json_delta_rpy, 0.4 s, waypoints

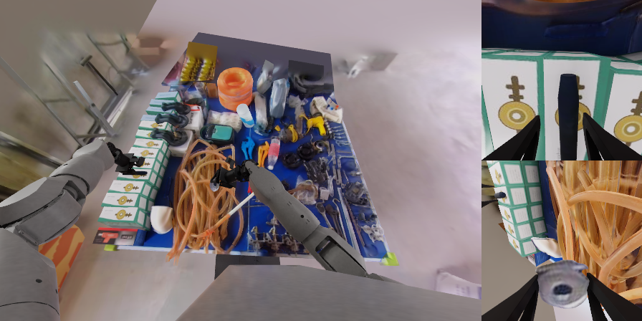R 470 180 242, 0 75 -66, -9 -66 -75, 49. L 567 636 182, 1 -15 -99, -100 2 -1, 45. Base. Head 0 60. Camera 162 60 997, 50 0 -87, 0 -100 0

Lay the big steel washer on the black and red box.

{"right": {"position": {"x": 0.0, "y": -0.1, "z": -0.1}, "grip": 0.08}, "left": {"position": {"x": -7.6, "y": -18.0, "z": 48.6}, "rotation": {"roll": 0.3, "pitch": -0.4, "yaw": 0.6}, "grip": 0.52}}
